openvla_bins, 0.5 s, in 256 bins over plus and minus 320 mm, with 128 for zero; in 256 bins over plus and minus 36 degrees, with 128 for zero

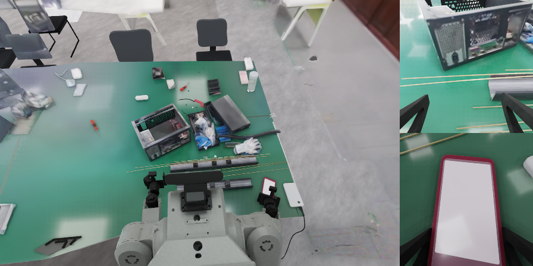R 445 410 1362, 23 -18 96, 95 25 -18, 82. L -275 263 1322, -6 -55 83, 100 -7 3, 89. Camera 1382, -2 -56 -83

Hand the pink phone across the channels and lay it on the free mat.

127 127 128 129 127 128 116 128 128 128 128 128 128 253
